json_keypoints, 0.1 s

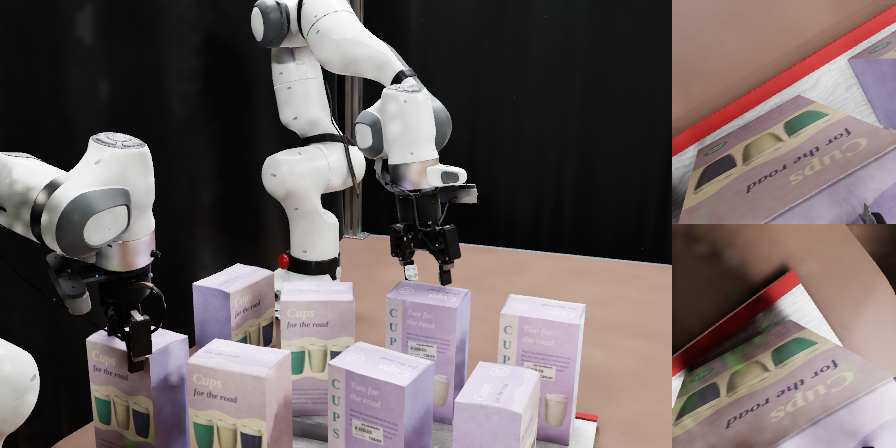R 8 -199 222, -17 14 -98, -79 57 22, 81. L 354 217 237, 18 -10 -98, 86 -47 21, 81. Camera 725 -1132 771, -36 89 -29, 93 38 0
{"right": {"points": [28.4, -216.1, 338.9, 48.7, -227.9, 210.8, -31.7, -170.6, 232.7]}, "left": {"points": [332.4, 228.3, 354.1, 397.6, 193.0, 247.2, 311.2, 240.4, 226.3]}}

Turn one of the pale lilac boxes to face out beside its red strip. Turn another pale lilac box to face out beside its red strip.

{"right": {"points": [37.1, -219.9, 331.5, 58.3, -233.2, 203.7, -25.5, -180.3, 224.4]}, "left": {"points": [333.4, 232.3, 382.9, 396.4, 193.8, 275.9, 312.7, 245.3, 255.2]}}
